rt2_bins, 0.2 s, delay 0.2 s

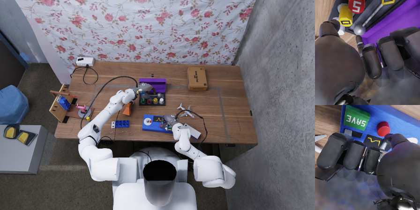R 387 -38 82, -8 30 -95, -95 27 16, 0, tips -48 -160 222, -50 -164 224, -21 -142 134, -1 -145 130, 17 -146 120. L 612 25 80, -5 -23 -97, 96 -27 2, 43, tips -79 142 216, -79 195 217, -35 150 115, -16 152 116, 7 158 113. Camera -142 16 1306, 49 -2 -87, 0 -100 2

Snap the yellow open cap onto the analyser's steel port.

0 128 128 128 128 128 128 255 128 128 128 128 128 128 128 128 128 128 128 128 128 128 128 128 128 127 128 128 128 132 128 128 128 128 128 128 128 128 128 128 128 128 128 128 128
